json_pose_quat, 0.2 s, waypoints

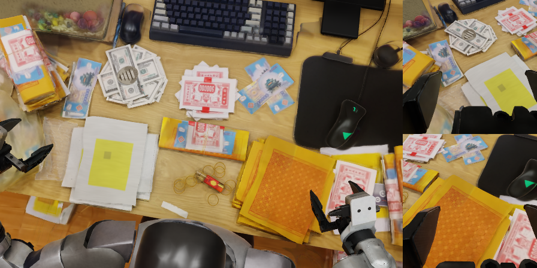R 174 -268 164, 75 35 -57, 40 -92 -4, 81. L 163 348 226, 71 -39 -59, -45 -89 4, 81. Camera 80 -8 944, 20 4 -98, 19 -98 0
{"right": {"position": [0.174, -0.268, 0.164], "rotation": [0.111, -0.869, -0.172, -0.451], "gripper": 0.081}, "left": {"position": [0.163, 0.348, 0.226], "rotation": [0.122, 0.868, -0.198, 0.438], "gripper": 0.081}}

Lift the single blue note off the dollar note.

{"left": {"position": [0.165, 0.349, 0.225], "rotation": [0.119, 0.868, -0.195, 0.441]}}
